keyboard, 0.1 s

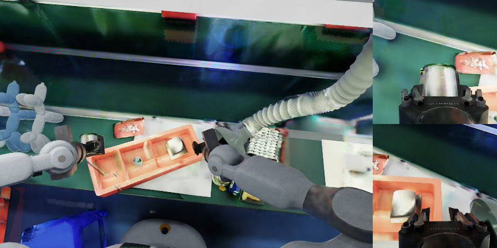R 51 987 323, -20 84 50, 93 0 37, 37. L -380 947 294, -9 90 42, 98 0 20, 67. Camera 1120, 0 93 37, 100 0 0

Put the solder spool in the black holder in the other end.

R> x1 L> d11 f6 s18 q2 x15
